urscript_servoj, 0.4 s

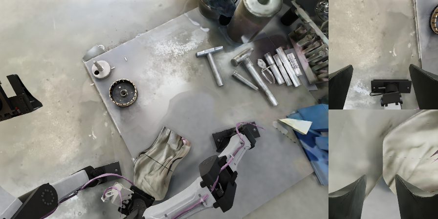R joints 106 139 129 -70 12 63, -135 147 69, 16 21 -96, 68 -73 -5, 44. L joints 11 88 114 -90 5 9, 281 378 308, 45 0 -89, 1 -100 0, 87. Camera 73 -3 784, 18 -5 -98, -27 -96 0
servoj([1.8536, 2.4285, 2.2450, -1.2225, 0.2143, 1.0983]) # right
rq_move(127) # right
servoj([0.1965, 1.5437, 1.9957, -1.5624, 0.0823, 0.1614]) # left
rq_move(0) # left

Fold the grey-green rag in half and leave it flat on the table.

servoj([1.7744, 2.0163, 1.9424, -1.0654, 0.0911, 1.0564]) # right
rq_move(63) # right
